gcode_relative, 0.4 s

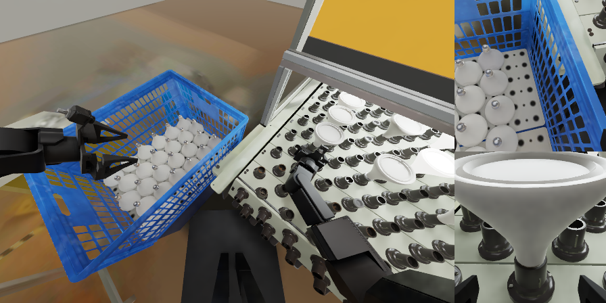R 502 -380 78, 74 -66 -15, -67 -74 -1, 70. L 407 305 278, 42 -61 -67, -82 -58 1, 99. Base. Camera 217 24 587, 49 -1 -87, -2 -100 0

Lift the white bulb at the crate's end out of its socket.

T1 G91 G1 X31.3 Y-22.8 Z-12.5 A0.3 B-0.1 C0.7 S70.8
